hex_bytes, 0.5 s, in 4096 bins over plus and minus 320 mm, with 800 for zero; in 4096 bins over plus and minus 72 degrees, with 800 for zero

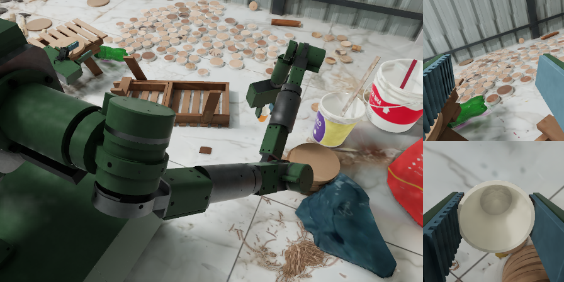R 177 728 777, -9 97 21, 94 2 35, 41. L -493 651 1042, 52 -1 86, 82 29 -49, 59. Camera 910, 0 75 66, 100 0 0

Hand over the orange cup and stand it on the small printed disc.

A4955D72B82C8C27A88DC960AE67365E3911981533
